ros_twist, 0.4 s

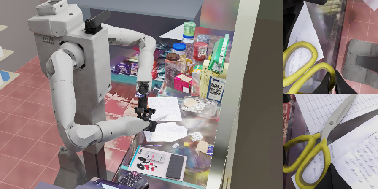R 438 23 18, 1 71 -71, 100 -1 0, 0. L 360 44 16, 12 -49 -86, -97 -23 0, 8. Base. Head 0 59. Camera 936 -1381 1284, -31 77 -56, 93 37 0

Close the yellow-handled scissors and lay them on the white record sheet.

right_twist: {linear: {x: 0.006, y: -0.011, z: 0.009}, angular: {x: -0.02, y: 0.03, z: 0.00}}
right_gripper: {position: 0.015}
left_twist: {linear: {x: -0.004, y: -0.001, z: 0.004}, angular: {x: 0.00, y: 0.01, z: 0.00}}
left_gripper: {position: 0.000}
cmd_vel: {linear: {x: 0.000, y: 0.000}, angular: {z: 0.000}}
head: {pan: 0.00, tilt: 0.00}
